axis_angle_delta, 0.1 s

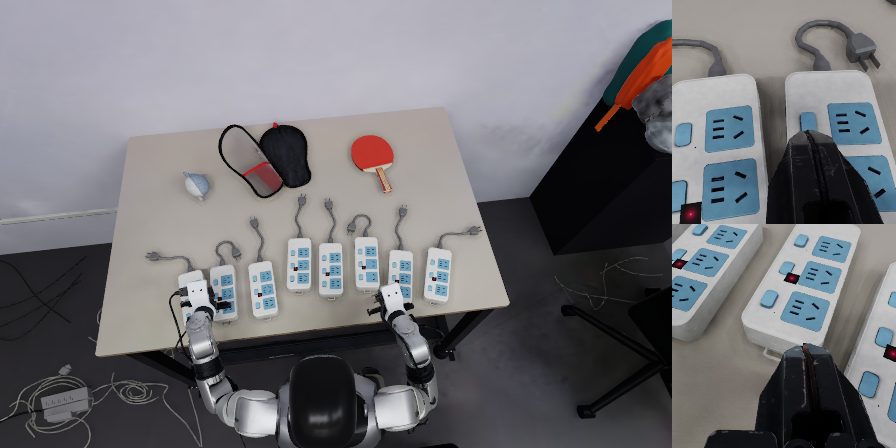R 310 -153 82, 82 26 -51, 31 -95 0, 0. L 346 324 73, 85 11 -52, 13 -99 1, 0. Camera -81 -21 1164, 49 -1 -87, -4 -100 -1

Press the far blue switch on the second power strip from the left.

right position: 2.7 1.0 0.2; rotation: 0.07 0.53 -0.85 0.8
left position: 2.5 -0.2 -1.8; rotation: -0.09 0.99 0.12 2.8
